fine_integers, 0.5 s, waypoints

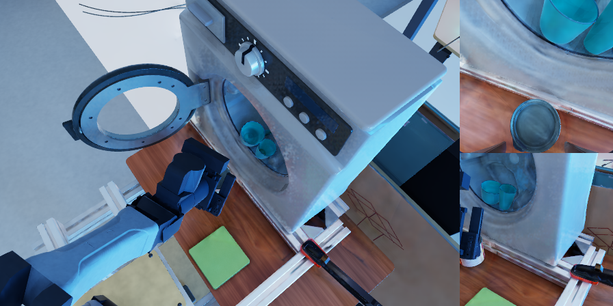R 327 131 53, 71 28 -65, 36 -93 0, 74. Camera 196 -128 791, 27 37 -89, 81 -59 0
32680,13148,5275,-26737,-5031,-12352,7394

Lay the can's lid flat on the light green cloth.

35051,14022,5893,-26572,-5005,-12646,7394
